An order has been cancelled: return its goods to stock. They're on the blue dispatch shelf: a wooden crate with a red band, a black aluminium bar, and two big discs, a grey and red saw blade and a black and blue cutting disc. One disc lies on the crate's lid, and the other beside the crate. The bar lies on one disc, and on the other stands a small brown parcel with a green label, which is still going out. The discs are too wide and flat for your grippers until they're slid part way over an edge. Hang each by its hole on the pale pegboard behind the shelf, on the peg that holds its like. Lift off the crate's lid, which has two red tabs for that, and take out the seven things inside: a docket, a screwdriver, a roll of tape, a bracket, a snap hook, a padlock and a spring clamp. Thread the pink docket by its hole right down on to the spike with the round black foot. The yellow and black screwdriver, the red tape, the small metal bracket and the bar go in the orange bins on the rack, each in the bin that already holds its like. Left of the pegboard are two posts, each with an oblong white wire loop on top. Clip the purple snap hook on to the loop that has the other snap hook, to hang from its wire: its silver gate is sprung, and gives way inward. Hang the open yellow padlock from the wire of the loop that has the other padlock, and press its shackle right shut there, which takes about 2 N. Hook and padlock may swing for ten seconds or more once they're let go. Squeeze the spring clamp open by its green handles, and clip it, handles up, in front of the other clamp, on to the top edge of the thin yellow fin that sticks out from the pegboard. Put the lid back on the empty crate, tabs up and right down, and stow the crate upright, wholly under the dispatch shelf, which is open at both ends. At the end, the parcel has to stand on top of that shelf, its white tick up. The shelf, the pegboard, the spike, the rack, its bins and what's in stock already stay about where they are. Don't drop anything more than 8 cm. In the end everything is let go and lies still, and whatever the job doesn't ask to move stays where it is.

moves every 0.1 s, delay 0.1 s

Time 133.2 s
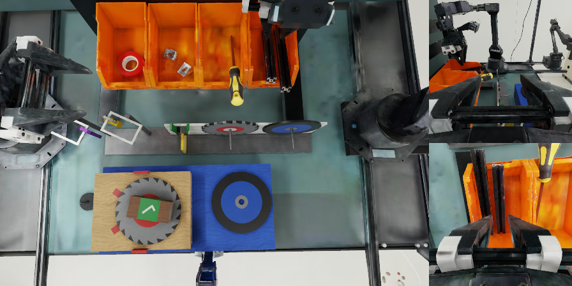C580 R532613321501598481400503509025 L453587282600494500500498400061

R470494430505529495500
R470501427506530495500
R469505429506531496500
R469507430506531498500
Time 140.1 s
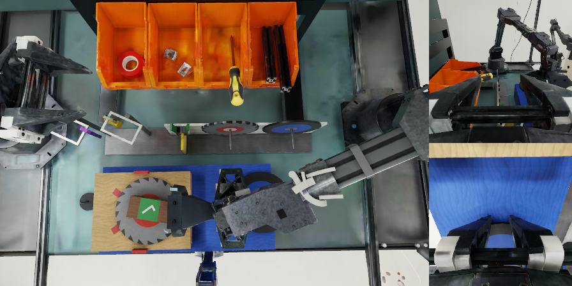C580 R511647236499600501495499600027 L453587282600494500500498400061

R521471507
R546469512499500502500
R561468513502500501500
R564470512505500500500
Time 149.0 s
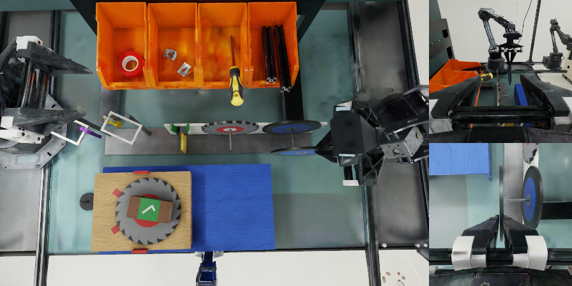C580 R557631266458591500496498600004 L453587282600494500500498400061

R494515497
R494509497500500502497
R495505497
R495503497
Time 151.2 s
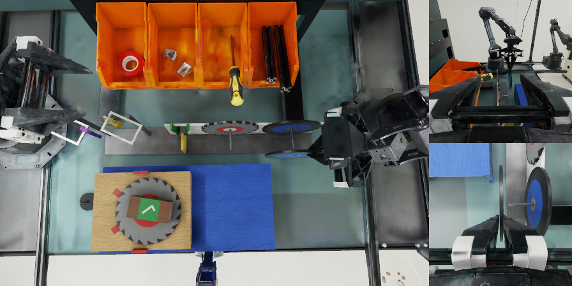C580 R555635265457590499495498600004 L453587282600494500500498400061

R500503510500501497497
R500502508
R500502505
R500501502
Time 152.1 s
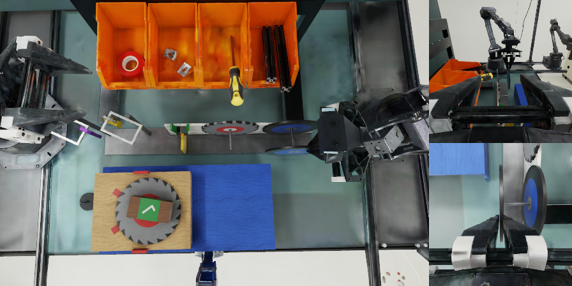C580 R555636267459591500496499600004 L453587282600494500500498400061

hold
hold
R500501502
R500501503
R500501505
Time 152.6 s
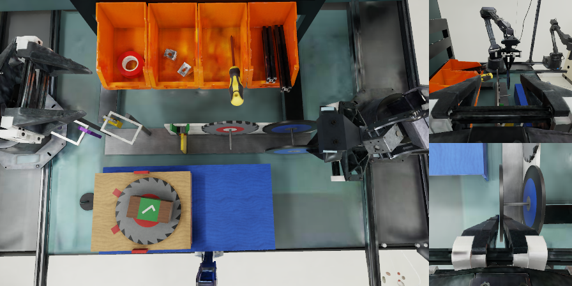C580 R555636268459591500496499600004 L453587282600494500500498400061

R500501508500500499497
R500503511500500498497
R501503513500500497497
R501503512
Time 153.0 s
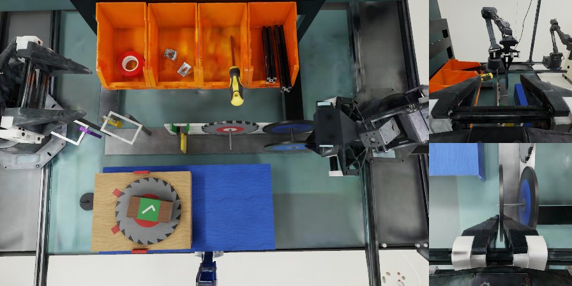C580 R554636271461592500495498600004 L453587282600494500500498400061

R501502511500501497497
R502502508
R502502505
hold
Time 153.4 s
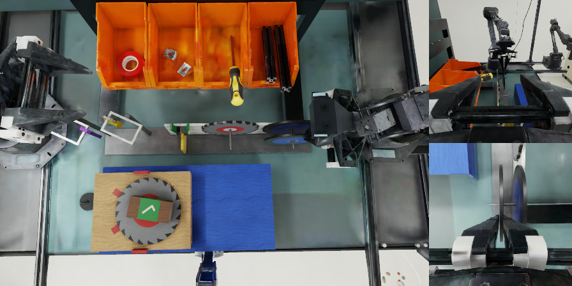C580 R554637274463593500496498600004 L453587282600494500500498400061

hold
hold
hold
R501500500500499500514
R501501501500500500514
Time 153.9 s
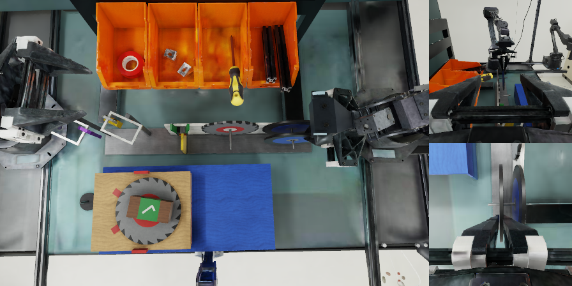C580 R554637274463593500496498600006 L453587282600494500500498400061

R501501501500500500510
R501501500
hold
hold
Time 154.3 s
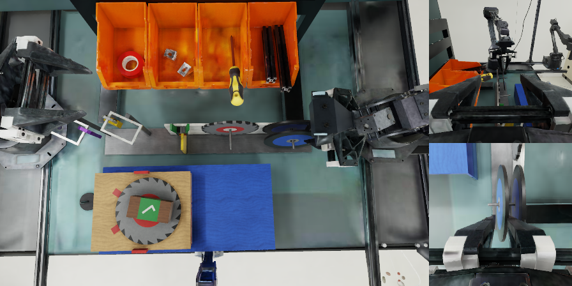C580 R554637274463593500496498600016 L453587282600494500500498400061

R500495500 L506501497499501504500
R500489500499500502500 L511501493499502507500
R503481499 L524504484498505517500
R505474498 L532506474497508524500
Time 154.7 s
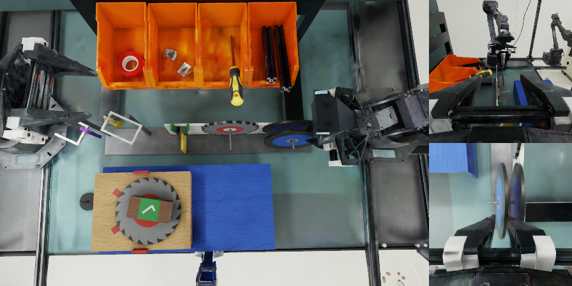C580 R556635275462593500496499600016 L457589280600504498499496400061

R505469486500492500500 L537513463497510534500
R505467474501485498500 L538517456497510538500
R505468451502472496500 L531521452501510541500
R506469436502464495500 L525522452502509542500
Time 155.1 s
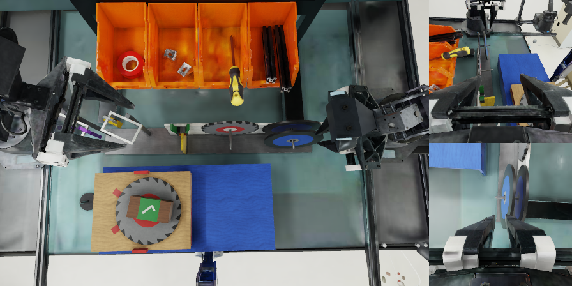C580 R558624268465593495481498598016 L471597267586549486490488401061

R512472428502460495500 L515523451504508542500
R517472427502460496500 L508523451506507542500
R521474435501464497500 L499521451509506541500
R524477443501468497500 L492520453512505540500
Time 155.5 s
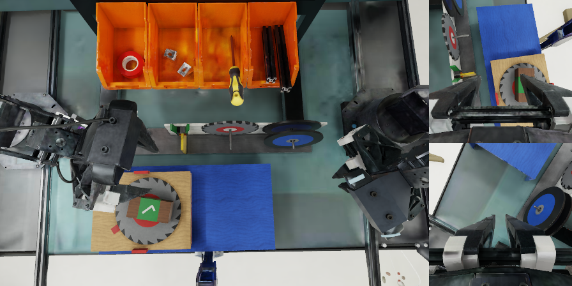C580 R565616244476596483437498577016 L476608250547587485489489401061

R519482460500478498500 L485517457514505537500
R514488473500485499500 L481514461515505534500
R507492486500492500500 L485513475511503522500
R504495493499496500500 L489513487506502511500
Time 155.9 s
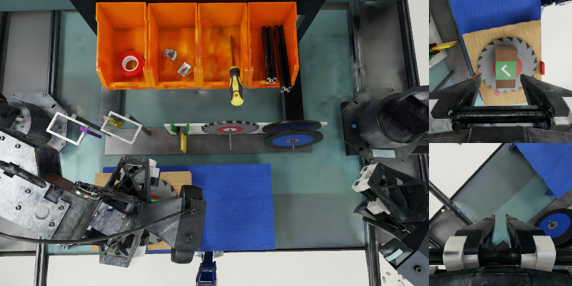C580 R570613234482596480422498563016 L471618236504600499486499401061

R502496496 L496507497502501503500
R501496497 L499501500
R501496497 L499497501
R501496497 L498495501
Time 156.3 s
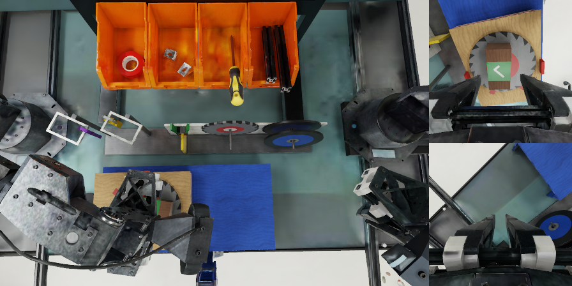C580 R571613234483596480422499562016 L471621235501600501486501401061

R501496497 L498494502
R501497497 L498494502
R500498498 L498494502
L498494502
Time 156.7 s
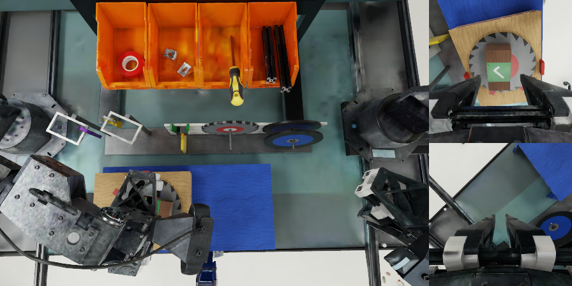C580 R571612233482596479421499562016 L471622235501600501486501401061

L498494502
L497494501
L498493501
L499495501
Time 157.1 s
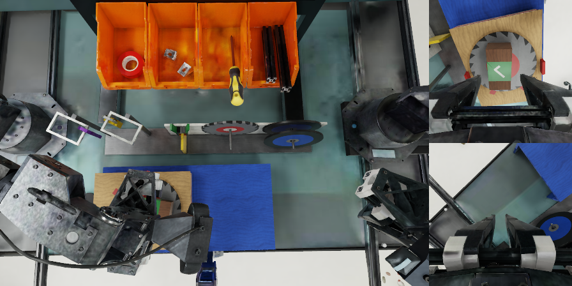C580 R571612233482596479421499561016 L470621235501600501485501401061

L500497500
hold
hold
hold
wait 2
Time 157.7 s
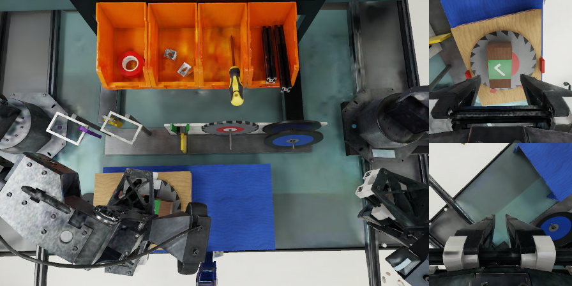C580 R571612233482596479421499561016 L470620235501600501486501401061

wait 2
L500501500
L499504500
L499511500
L499516500
L499521500
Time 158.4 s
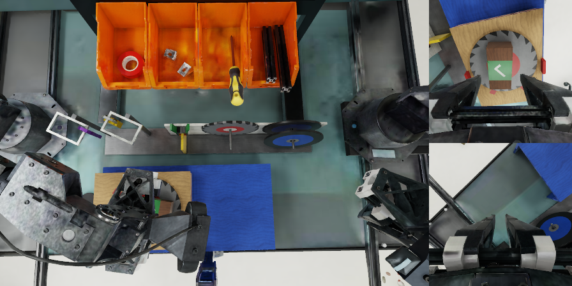C580 R571612233482596479421499561016 L470623235502600501486501401061

L499524500
L500523499
L500521499
L499518500
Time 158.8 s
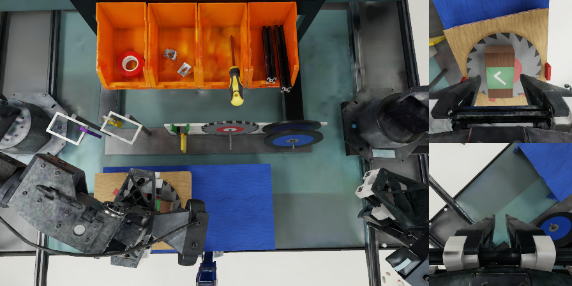C580 R571612233482596479421499561016 L470629235503600500486500401061

L500515500
L500511500
L500510500
L500509499
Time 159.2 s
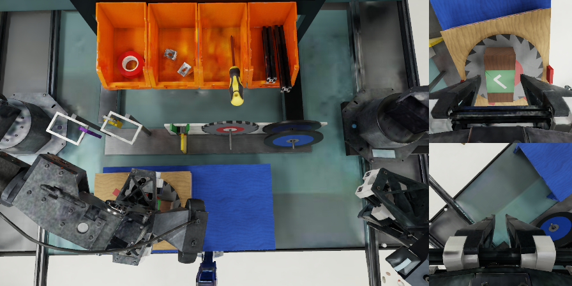C580 R571612233482596479421499561016 L470630235503600500486500401061

L500509500
L500509500
L500509500
L500506500
L499504500
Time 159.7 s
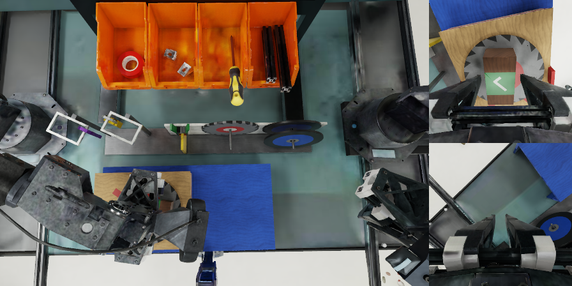C580 R571612233482596479421499561016 L470631235502600500486501401061

L500502499
hold
hold
hold
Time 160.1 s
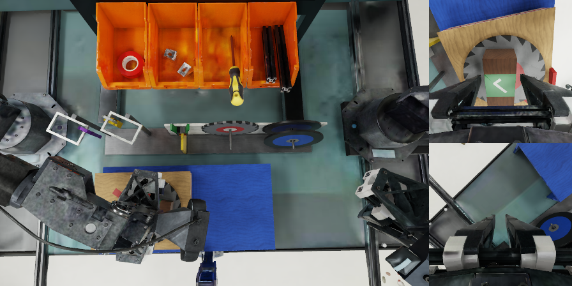C580 R571612233482596479421499561016 L470632235502600501486501401061

hold
L500500500500500500460
L500500500500500500460
L500499500500500500460
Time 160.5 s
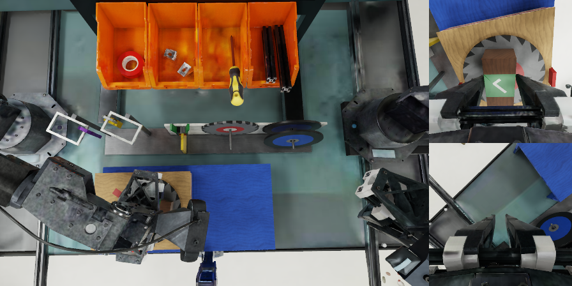C580 R571612233482596479421499561016 L470632235502600501486501401045

L500499500500500500460
L500499500500500500460
L500499500500500500460
L502493499499500498490
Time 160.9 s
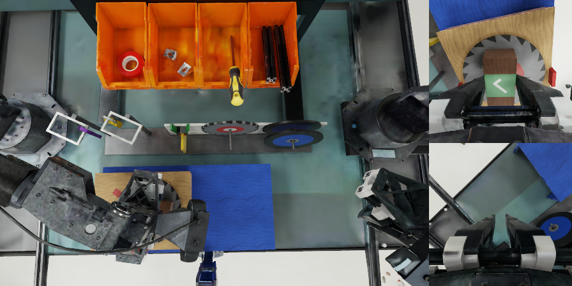C580 R571612233482596479421499561016 L470632235501600501486501401042

L504486498498500497490
L504479498498498497490
L505472498498496497490
L515477500499480498490
L526483501499464499490
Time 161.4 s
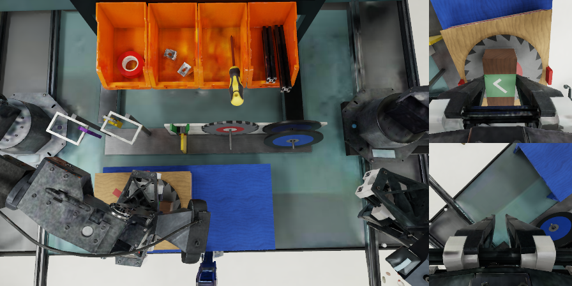C580 R571612233482596479421499561016 L471628235502600501495501400042

L536490503499451499490
L541496506499445499490
L543496506499442499490
L542496506499442499490
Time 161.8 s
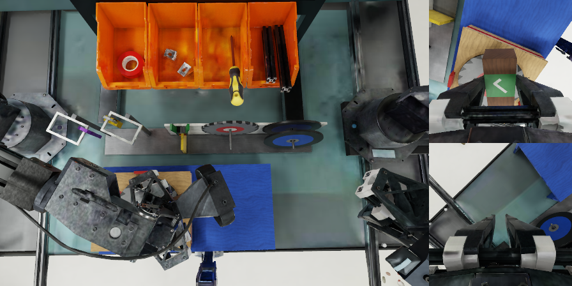C580 R571612233482596479421499561016 L484626235501600501559500419042

L542496506500442499490
L542495505500442499490
L539499506500447499490
L535501507500453499490
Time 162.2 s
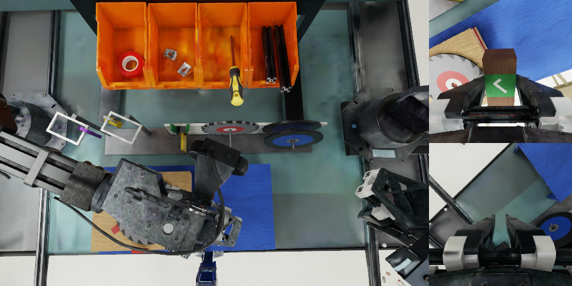C580 R571612233482596479421499561016 L498627237500600502598501479042

L521515506500472499490
L509528506500489500490
L502534505
L500537504
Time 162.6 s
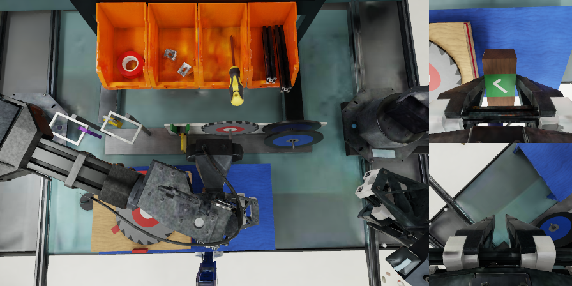C580 R571612233482596479421499561016 L503634238499600502600501503042

L500526504
L500516505
L499507505
L500504505
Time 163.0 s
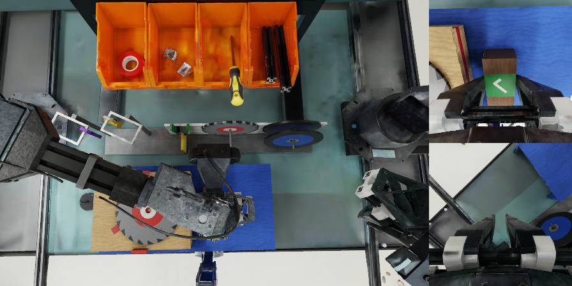C580 R571612233482596479421499561016 L503643238499600502600501503042

L500501504
L500499505
L500498505
L500499505
L500499505
L500499505
L500499504
L500499505
L501499504
